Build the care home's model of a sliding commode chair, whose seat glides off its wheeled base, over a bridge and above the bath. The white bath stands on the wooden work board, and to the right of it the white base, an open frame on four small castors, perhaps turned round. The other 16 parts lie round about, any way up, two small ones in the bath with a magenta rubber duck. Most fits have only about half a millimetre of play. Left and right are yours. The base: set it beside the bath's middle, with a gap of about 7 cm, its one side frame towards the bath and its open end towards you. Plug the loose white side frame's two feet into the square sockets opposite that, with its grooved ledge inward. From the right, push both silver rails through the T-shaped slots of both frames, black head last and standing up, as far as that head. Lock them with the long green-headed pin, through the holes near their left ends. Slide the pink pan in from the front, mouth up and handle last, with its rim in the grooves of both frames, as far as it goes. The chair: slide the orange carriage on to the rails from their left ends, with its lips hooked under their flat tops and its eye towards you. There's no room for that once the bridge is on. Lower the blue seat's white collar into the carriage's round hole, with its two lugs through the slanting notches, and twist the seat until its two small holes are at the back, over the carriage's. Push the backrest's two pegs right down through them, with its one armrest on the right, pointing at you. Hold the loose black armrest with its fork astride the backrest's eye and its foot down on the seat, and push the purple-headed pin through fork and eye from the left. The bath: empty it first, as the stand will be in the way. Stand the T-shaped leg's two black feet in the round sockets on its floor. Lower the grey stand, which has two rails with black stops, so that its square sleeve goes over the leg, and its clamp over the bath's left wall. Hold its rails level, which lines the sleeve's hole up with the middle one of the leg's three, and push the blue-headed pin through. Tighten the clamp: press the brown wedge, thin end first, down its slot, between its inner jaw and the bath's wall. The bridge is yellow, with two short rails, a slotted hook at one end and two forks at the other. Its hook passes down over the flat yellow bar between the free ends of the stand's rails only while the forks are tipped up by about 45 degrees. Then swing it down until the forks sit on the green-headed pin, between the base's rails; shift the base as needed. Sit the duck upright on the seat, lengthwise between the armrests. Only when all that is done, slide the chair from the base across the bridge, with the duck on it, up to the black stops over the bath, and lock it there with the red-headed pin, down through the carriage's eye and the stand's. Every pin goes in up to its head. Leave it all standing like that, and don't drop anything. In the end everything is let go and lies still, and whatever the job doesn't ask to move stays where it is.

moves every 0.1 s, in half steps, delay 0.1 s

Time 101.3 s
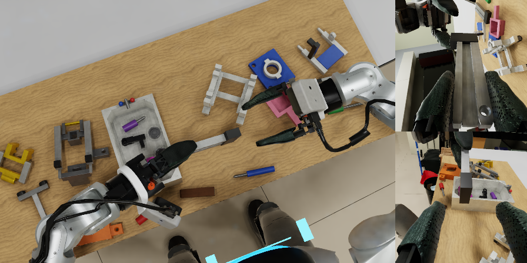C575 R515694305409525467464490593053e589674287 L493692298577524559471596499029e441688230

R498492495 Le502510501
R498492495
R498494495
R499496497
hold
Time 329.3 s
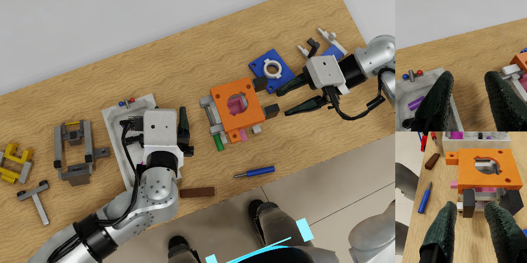C575 R531709319419550470465500594028e585681289 L483707318502549587600499498031e444681248

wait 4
R511506500499510502529
R520510499499520502529
R519514507499532502516
R512512513500538504500
R510516523499542502500
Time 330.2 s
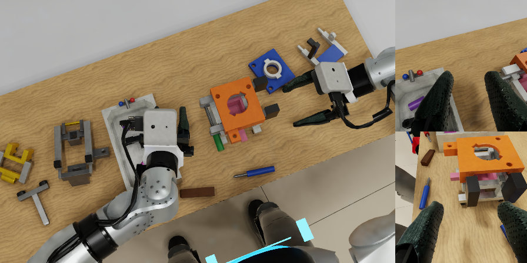C575 R535712319416550480478502597056e589680285 L483707318502549587600499498031e444681248

R511518532500542500500
R509520544501542498500
R510524551499544497500
R509526559498544495500
R506528560498542493500
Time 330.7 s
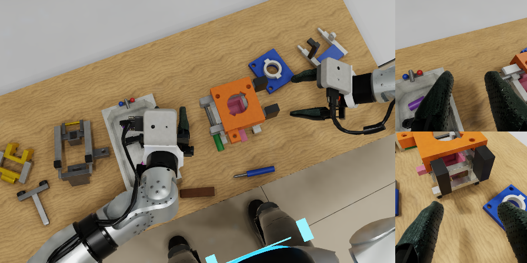C575 R537717327414551507510503599056e592680281 L483707318502549587600499498031e444681248

R505520543498528493500
R505520536498526493500
R503518536498524493500
R501518537498524493500
R502514529498518493500
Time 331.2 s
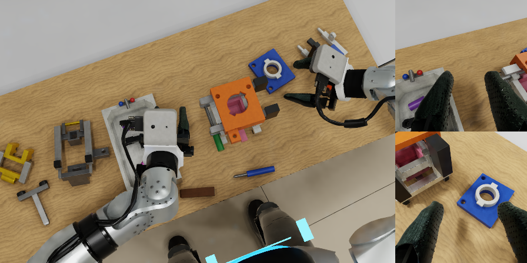C575 R537721336420555525531502595056e590682283 L483707318502549587600499498031e444681248

R504514523498514495500
R501512520500510496500
R501512520500508496500
R502512518500508496500
R501512520501508496500
